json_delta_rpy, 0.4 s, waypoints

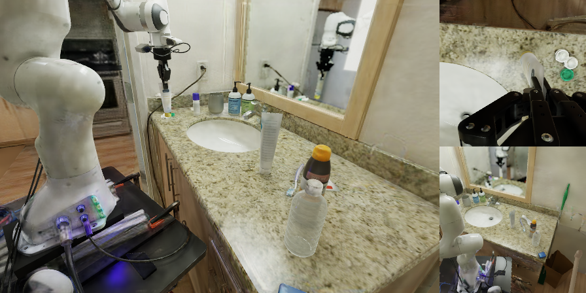R 491 308 183, 0 0 -100, 32 95 0, 7. Camera -97 -567 382, 67 60 -45, 67 -74 1

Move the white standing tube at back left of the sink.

{"arm": {"position": {"x": 1.2, "y": -5.1, "z": -30.5}, "rotation": {"roll": 0.4, "pitch": 0.1, "yaw": 0.0}, "grip": 0.00}}
